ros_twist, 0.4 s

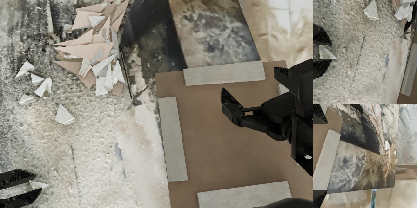R 370 -209 117, 81 15 -57, 17 -98 -2, 108. L 278 256 18, 19 -64 -75, -96 -28 -1, 28. Camera 149 26 739, 32 -8 -95, -23 -97 0

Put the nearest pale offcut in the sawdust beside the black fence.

right_twist: {linear: {x: 0.000, y: 0.000, z: 0.000}, angular: {x: 0.00, y: 0.00, z: 0.00}}
right_gripper: {position: 0.108}
left_twist: {linear: {x: -0.001, y: 0.000, z: -0.002}, angular: {x: 0.00, y: 0.01, z: 0.01}}
left_gripper: {position: 0.054}
